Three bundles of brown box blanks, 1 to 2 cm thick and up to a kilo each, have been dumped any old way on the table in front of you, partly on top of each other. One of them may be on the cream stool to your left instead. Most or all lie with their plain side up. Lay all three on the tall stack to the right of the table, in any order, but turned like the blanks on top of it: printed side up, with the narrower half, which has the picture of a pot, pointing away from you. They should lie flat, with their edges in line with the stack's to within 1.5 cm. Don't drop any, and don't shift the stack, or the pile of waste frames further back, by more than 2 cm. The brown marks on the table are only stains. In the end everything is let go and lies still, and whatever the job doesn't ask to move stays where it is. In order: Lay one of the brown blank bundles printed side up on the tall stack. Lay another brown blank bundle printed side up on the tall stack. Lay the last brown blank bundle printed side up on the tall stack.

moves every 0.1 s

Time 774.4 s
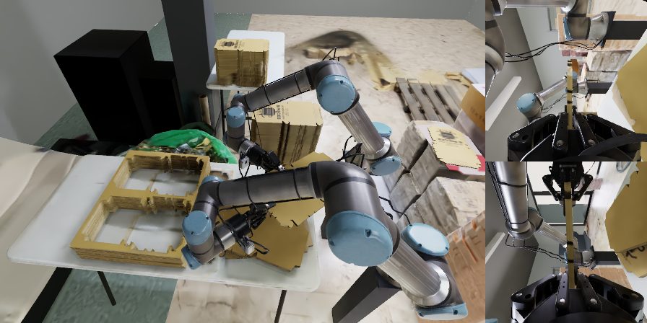C545 R537686412570500429500600500011 L522684378581500559500600501010

R501499499500500501488
R500499500500500500490
R500499500500500500490
R500499500500500500490
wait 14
L500500501500499500534
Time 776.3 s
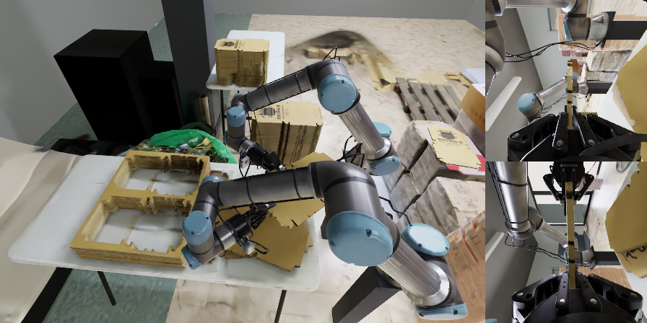C545 R537686411570500429499600500010 L522684378581500558500600501010

L500500501500500500534
L500500501500500500534
L500500501500500500534
L500500500500500500523
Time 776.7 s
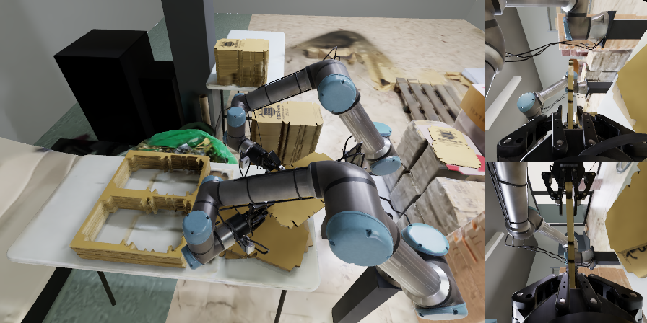C545 R537686411570500429499600500010 L522684378581500559500600501040

L500500500500500500508
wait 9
R497499503 L497500497
R494499506 L493500495
R487493512502500502490 L483501488
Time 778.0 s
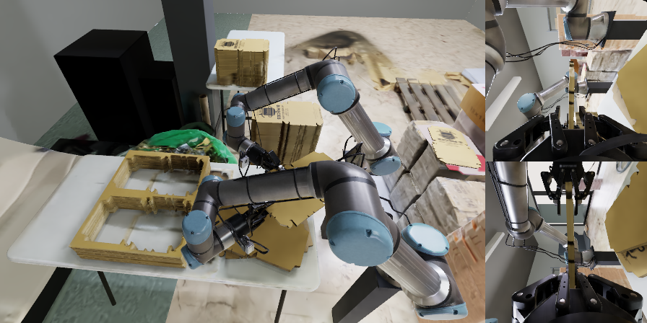C545 R537685412570500429500600500010 L521683378581500559500600501044

R481488518505500505490 L473502481
R479477521514500513490 L467505483498505504540
R478467523521500521490 L463507486497509507540
R485454519532500533490 L471507491497508507540
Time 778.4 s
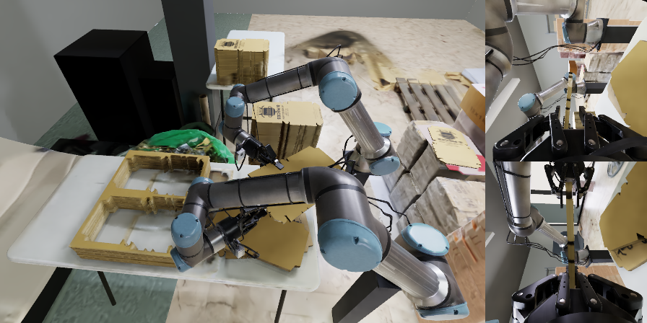C545 R532681417570513430491599509010 L514684374583503556497600500051

R491445515540500541490 L480506495497506505540
R499440512546500548490 L489505498498504503530
R505438509550500552490 L495504500499502502515
R510441512549496554490 L497503500
